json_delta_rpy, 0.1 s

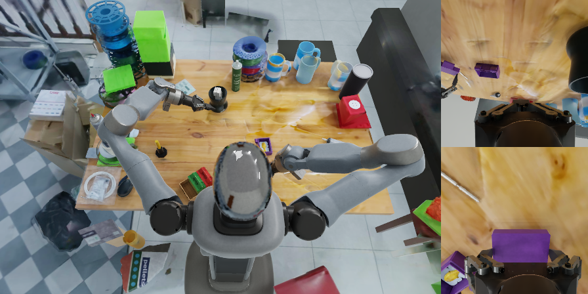R 318 -162 37, 18 28 -94, -82 57 1, 94. L 599 94 192, 4 -87 -49, 99 11 -12, 0. Camera -190 39 1229, 48 2 -88, 2 -100 -1

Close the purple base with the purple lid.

{"right": {"position": {"x": 17.3, "y": 0.1, "z": 7.9}, "rotation": {"roll": -0.6, "pitch": 0.0, "yaw": 5.1}, "grip": 0.51}}
